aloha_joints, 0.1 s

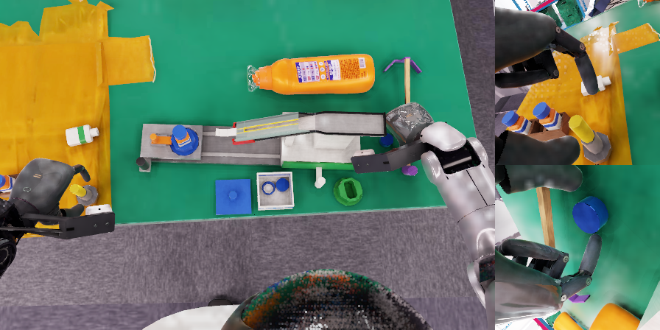R joints -32 -28 37 -59 62 21 -13, 450 -323 7, 5 -4 -100, 93 37 3, 46, tips 26 116 128, 35 133 154, 23 95 76, -2 102 77, -25 106 74. L joints 12 50 -5 -116 -34 -29 5, 308 335 133, 6 -16 -99, -98 16 -9, 46, tips 48 -119 121, 49 -137 149, 20 -97 66, 0 -104 68, -17 -108 66. Camera 145 9 985, 24 0 -97, -1 -100 0
[0.210, 0.865, -0.082, -2.031, -0.601, -0.502, 0.092, 0.46, 0.048, -0.119, 0.121, 0.049, -0.137, 0.149, 0.020, -0.097, 0.066, 0.000, -0.104, 0.068, -0.017, -0.108, 0.066, -0.554, -0.494, 0.644, -1.033, 1.078, 0.374, -0.220, 0.45, 0.026, 0.116, 0.128, 0.035, 0.133, 0.154, 0.023, 0.095, 0.076, -0.002, 0.102, 0.077, -0.025, 0.106, 0.074]

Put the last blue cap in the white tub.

[0.210, 0.865, -0.082, -2.031, -0.601, -0.502, 0.092, 0.50, 0.048, -0.119, 0.121, 0.048, -0.137, 0.149, 0.020, -0.097, 0.066, 0.000, -0.104, 0.068, -0.016, -0.108, 0.066, -0.555, -0.493, 0.644, -1.031, 1.078, 0.374, -0.220, 0.22, 0.026, 0.125, 0.113, 0.034, 0.126, 0.152, 0.023, 0.095, 0.076, -0.002, 0.102, 0.077, -0.025, 0.106, 0.074]
